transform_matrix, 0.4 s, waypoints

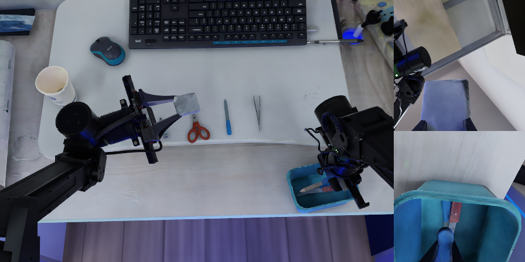R 266 -215 11, 1 -2 -100, -95 -31 0, 11. L 364 86 169, 28 -96 5, 90 28 34, 29. Camera 2 1 864, 41 7 -91, -1 -100 -8
right matrix: 0.312 -0.950 0.005 0.266 -0.950 -0.312 -0.016 -0.215 0.017 0.000 -1.000 0.011; gripper: 0.011
left matrix: 0.340 0.899 0.277 0.364 0.047 0.277 -0.960 0.086 -0.939 0.339 0.052 0.169; gripper: 0.029

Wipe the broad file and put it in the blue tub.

right matrix: 0.315 -0.949 0.013 0.267 -0.948 -0.315 -0.052 -0.219 0.054 0.004 -0.999 -0.013; gripper: 0.000
left matrix: 0.330 0.901 0.280 0.366 0.048 0.280 -0.959 0.085 -0.943 0.330 0.050 0.167; gripper: 0.000
